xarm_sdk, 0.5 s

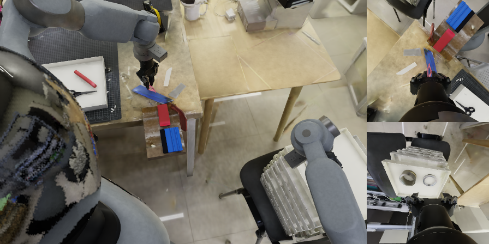R 586 -366 100, 48 -31 -82, 54 84 0, 101. L 561 319 34, -3 0 -100, -99 15 3, 19. Camera 9 -168 950, 45 26 -86, 51 -86 0
right.set_servo_cartesian([585.7, -366.1, 99.5, 179.8, 35.1, 147.0])
right.set_gripper_position(840)
left.set_servo_cartesian([560.6, 319.2, 34.5, 178.2, 0.0, -98.8])
left.set_gripper_position(157)

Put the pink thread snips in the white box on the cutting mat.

right.set_servo_cartesian([585.7, -366.2, 99.6, 179.8, 35.1, 147.0])
right.set_gripper_position(850)
left.set_servo_cartesian([559.8, 321.6, 64.1, 177.9, 0.3, -98.6])
left.set_gripper_position(0)
